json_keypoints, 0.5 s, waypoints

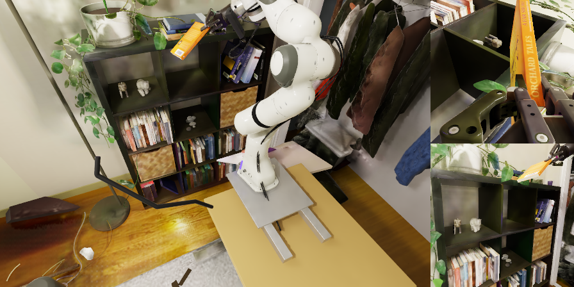R 448 81 820, 44 72 -53, 0 59 81, 18. Camera -646 505 1211, 65 -29 -70, -40 -92 0
{"arm": {"points": [394.7, -5.7, 883.8, 447.9, 69.9, 805.0, 447.9, 92.2, 835.4]}}

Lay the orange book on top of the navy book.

{"arm": {"points": [422.1, -47.0, 885.6, 477.8, 55.7, 856.4, 477.9, 59.3, 876.0]}}
